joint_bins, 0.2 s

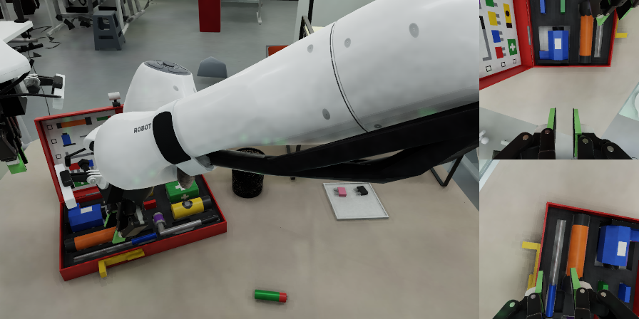R joints 55 29 3 -97 22 139 -81, 349 241 71, -9 39 -92, 81 56 16, 36. L joints -17 -33 11 -142 7 110 62, 378 394 212, 0 0 -100, -93 -36 0, 20. Camera -83 26 582, 79 -4 -61, -2 -100 3

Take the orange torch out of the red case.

123 137 130 141 140 122 137 111 128 128 128 128 128 128 128 63
